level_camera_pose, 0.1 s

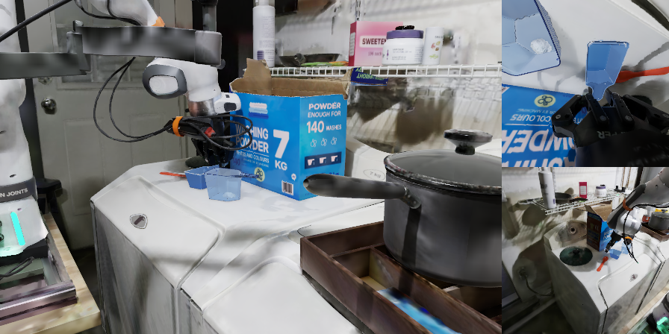R -90 267 1073, 13 95 30, -81 -7 58, 30. Camera 307, 0 24 97, 100 0 0
R477567518513595530419493558030

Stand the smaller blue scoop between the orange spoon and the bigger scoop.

R478567518513595530419492558051
